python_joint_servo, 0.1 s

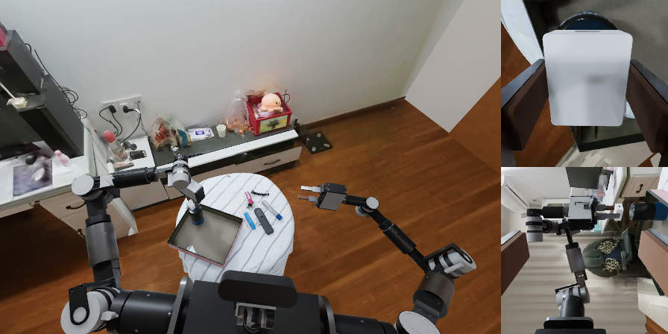R joints -34 47 32 -95 147 44 12, 514 -173 282, 6 100 1, 0 1 -100, 61. L joints -17 63 1 -101 -107 94 -44, 472 315 176, -1 0 -100, -49 -87 0, 38. Camera -72 18 1165, 62 4 -78, 10 -99 3
right.servo_j([-0.599, 0.820, 0.559, -1.663, 2.573, 0.765, 0.214])
right.gripper.move(0.061)
left.servo_j([-0.301, 1.092, 0.024, -1.760, -1.860, 1.635, -0.777])
left.gripper.move(0.038)

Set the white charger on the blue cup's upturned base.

right.gripper.move(0.062)
left.servo_j([-0.286, 1.089, 0.033, -1.771, -1.843, 1.620, -0.779])
left.gripper.move(0.000)
